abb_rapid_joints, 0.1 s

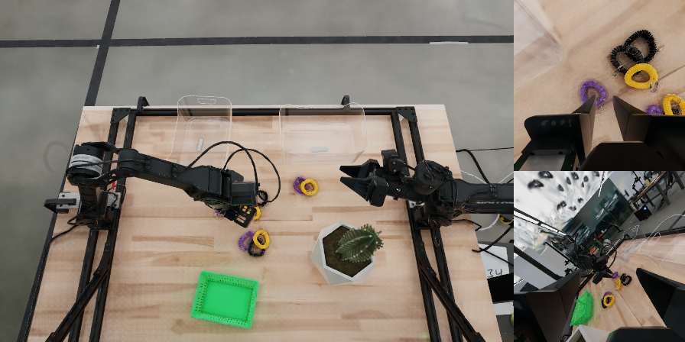R joints -9 26 1 24 5 46, 58 -202 206, 25 97 0, 67 -17 -72, 80. L joints 2 112 71 -45 -9 -57, 31 104 39, 16 -8 -98, -52 -85 -2, 25. Camera -298 -3 1024, 41 2 -91, 0 -100 -2
T_ROB_R: MoveAbsJ [-9.0,25.7,0.8,24.1,5.0,45.7], vmax, fine, tool0;
T_ROB_R: g_MoveTo 80.4;
T_ROB_L: MoveAbsJ [1.9,112.3,71.1,-44.7,-8.9,-57.4], vmax, fine, tool0;
T_ROB_L: g_MoveTo 25.3;

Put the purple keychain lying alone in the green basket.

T_ROB_L: MoveAbsJ [2.1,112.6,70.6,-44.0,-8.9,-57.2], vmax, fine, tool0;
T_ROB_L: g_MoveTo 24.2;
